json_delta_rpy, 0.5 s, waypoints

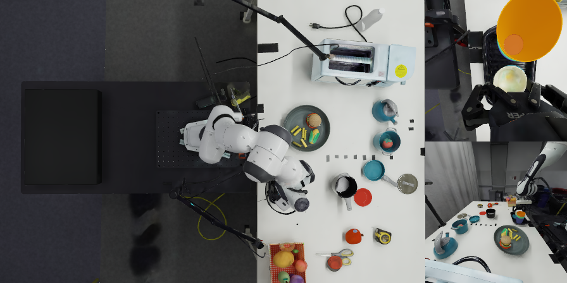R 358 -258 48, -3 15 -99, 100 -2 -4, 82. Camera -50 -53 1992, 2 1 -100, 100 -1 2

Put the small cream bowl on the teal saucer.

{"arm": {"position": {"x": 12.6, "y": -9.9, "z": -17.6}, "rotation": {"roll": -0.4, "pitch": -1.7, "yaw": 0.2}, "grip": 0.46}}
